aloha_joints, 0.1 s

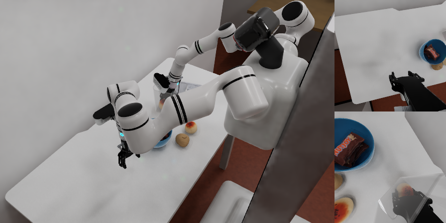R joints 66 111 33 19 82 -44 -223, 465 -135 33, 24 6 -97, 89 -41 20, 52. L joints -44 -68 -44 -83 -80 71 153, 322 300 153, -1 0 -100, -16 -99 0, 62. Camera -136 744 1006, 40 -60 -70, -83 -56 0
[-0.766, -1.188, -0.760, -1.457, -1.398, 1.238, 2.666, 0.99, 1.155, 1.945, 0.577, 0.329, 1.439, -0.765, -3.889, 0.84]

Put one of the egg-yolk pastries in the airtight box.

[-0.766, -1.188, -0.760, -1.457, -1.398, 1.238, 2.666, 1.00, 1.151, 1.928, 0.571, 0.355, 1.434, -0.770, -3.877, 1.00]
